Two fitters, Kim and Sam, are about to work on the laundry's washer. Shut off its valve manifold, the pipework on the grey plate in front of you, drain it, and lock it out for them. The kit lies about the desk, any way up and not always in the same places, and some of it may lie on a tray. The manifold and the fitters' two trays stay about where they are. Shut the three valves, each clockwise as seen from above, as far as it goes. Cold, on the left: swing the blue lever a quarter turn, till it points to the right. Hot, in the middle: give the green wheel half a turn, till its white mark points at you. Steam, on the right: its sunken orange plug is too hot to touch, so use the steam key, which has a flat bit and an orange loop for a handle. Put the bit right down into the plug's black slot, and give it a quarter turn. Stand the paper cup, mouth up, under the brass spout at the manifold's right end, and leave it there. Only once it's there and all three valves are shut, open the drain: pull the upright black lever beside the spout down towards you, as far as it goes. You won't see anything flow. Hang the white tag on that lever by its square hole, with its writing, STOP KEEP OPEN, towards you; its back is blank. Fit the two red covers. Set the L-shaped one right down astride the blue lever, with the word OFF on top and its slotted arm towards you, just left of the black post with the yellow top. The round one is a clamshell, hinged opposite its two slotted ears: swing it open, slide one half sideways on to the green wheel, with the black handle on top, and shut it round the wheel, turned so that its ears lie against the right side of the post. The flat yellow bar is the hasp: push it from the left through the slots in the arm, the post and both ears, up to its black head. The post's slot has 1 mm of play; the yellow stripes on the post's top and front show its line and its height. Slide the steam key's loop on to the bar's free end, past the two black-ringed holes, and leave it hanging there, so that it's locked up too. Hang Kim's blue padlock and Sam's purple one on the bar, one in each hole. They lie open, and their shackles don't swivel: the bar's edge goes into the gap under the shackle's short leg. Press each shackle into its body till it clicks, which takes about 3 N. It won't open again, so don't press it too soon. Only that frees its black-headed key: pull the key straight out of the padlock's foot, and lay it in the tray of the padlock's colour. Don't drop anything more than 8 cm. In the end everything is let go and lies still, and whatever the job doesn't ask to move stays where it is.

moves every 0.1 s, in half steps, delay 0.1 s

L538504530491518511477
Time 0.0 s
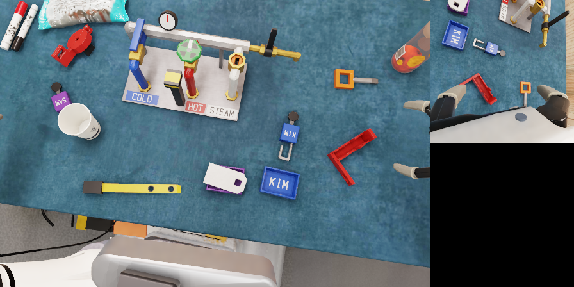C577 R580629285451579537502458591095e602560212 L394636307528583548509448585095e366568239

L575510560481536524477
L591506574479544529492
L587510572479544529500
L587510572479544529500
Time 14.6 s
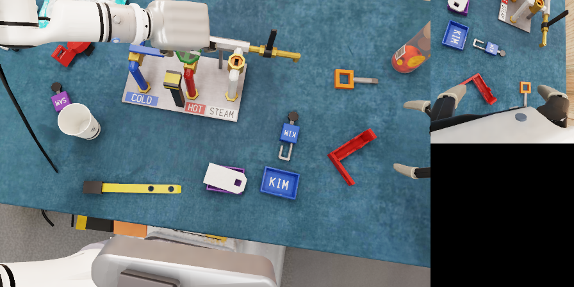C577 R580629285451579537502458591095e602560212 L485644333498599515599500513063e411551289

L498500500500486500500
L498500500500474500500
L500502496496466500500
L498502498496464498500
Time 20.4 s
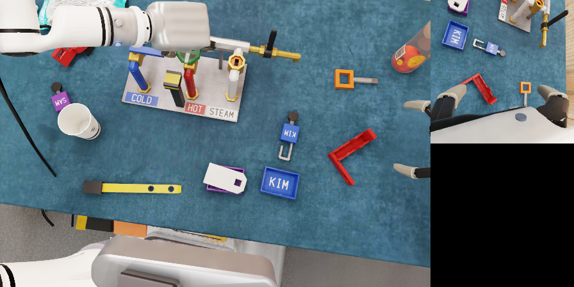C577 R580629285451579537502458591095e602560212 L485644333497599515598500518054e407553288

L500498502500500500510
L496502500500500500506
L498502500500500500505
hold
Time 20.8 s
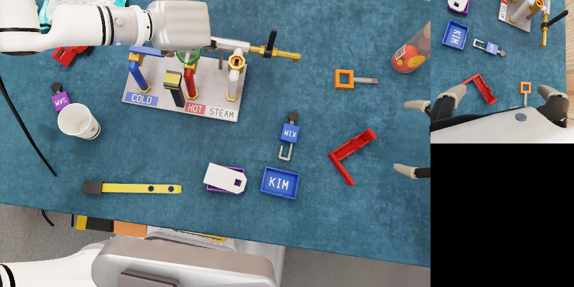C577 R580629285451579537502458591095e602560212 L485644333498599516598499518061e407553288

hold
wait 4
R496548504495488476460 L498474498
R493598509490478453460 L498450498
R487620510486474447482 L454452489500496496500
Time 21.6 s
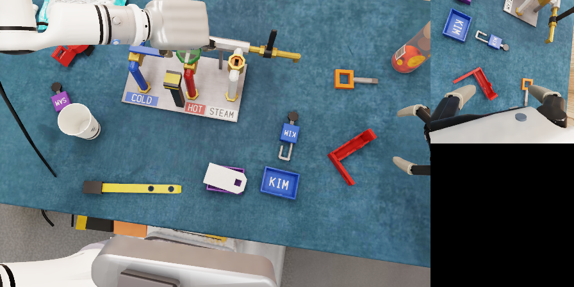C577 R580635285460585534492460591064e602562214 L484641332498599514598500519061e405551287

R487618510486474447500 L410472472495490491500
R487616512486474447500 L381490468493484489500
R487616510486474447500 L383490465493486489500
R489616509486474447500 L384494459493482489500
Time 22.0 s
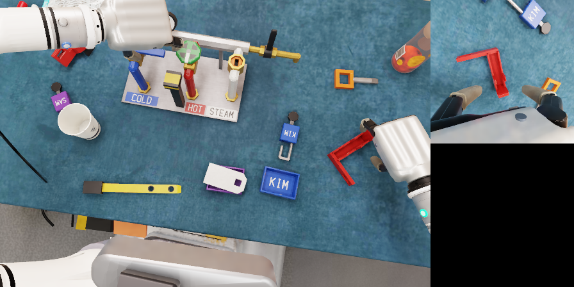C577 R578660288494598520461479590055e600572221 L467636327503599510596494526061e394545279

R489618509484474448500 L386496457495480489500
R493570505491486471500 L388502455497474488500
R494522499496496496500 L388506453499470488500
L391512448499464488500
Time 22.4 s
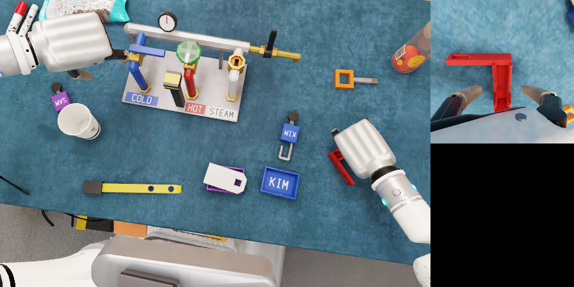C577 R577677289519597514446499584055e598580227 L443637317510599508590488541061e382544267

L391516448503460490500
L393516444501458490500
L393518444501456488500
L438510469501474492500
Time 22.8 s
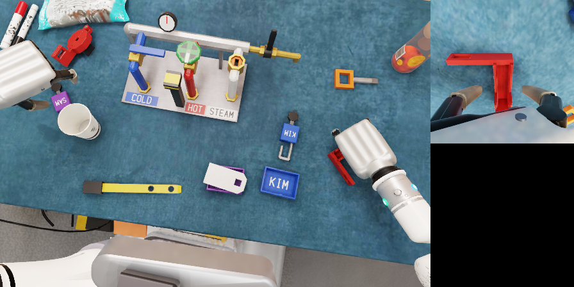C577 R577677289519597513446499584055e598580227 L420640306514598513575481564061e372547254

L483502490500492498500
L504494504
L500496504
L500496504
